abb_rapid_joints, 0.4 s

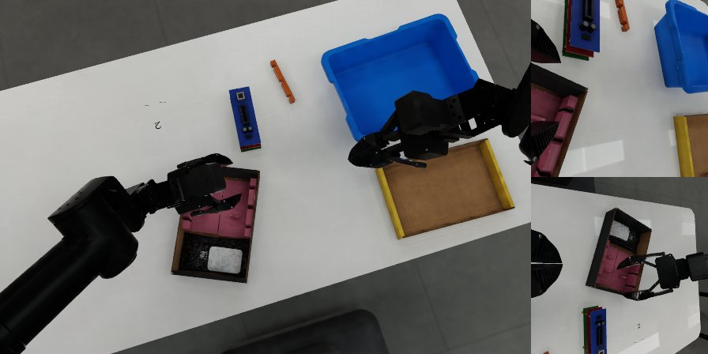R joints -58 -79 69 -124 -43 27 46, 373 -176 268, 6 66 -75, 100 -10 0, 0. L joints -59 46 -91 -93 27 13 -28, 441 40 95, 14 -66 -74, -98 1 -19, 62. Camera 209 37 1024, 23 -7 -97, -29 -96 0
T_ROB_R: MoveAbsJ [-57.6,-79.3,69.3,-123.9,-42.8,27.1,46.4], vmax, fine, tool0;
T_ROB_R: g_MoveTo 0.0;
T_ROB_L: MoveAbsJ [-59.5,45.7,-91.0,-93.0,26.9,13.4,-28.1], vmax, fine, tool0;
T_ROB_L: g_MoveTo 61.8;

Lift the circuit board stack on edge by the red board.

T_ROB_L: MoveAbsJ [-41.4,44.2,-78.0,-96.0,40.1,13.5,2.0], vmax, fine, tool0;
T_ROB_L: g_MoveTo 69.3;
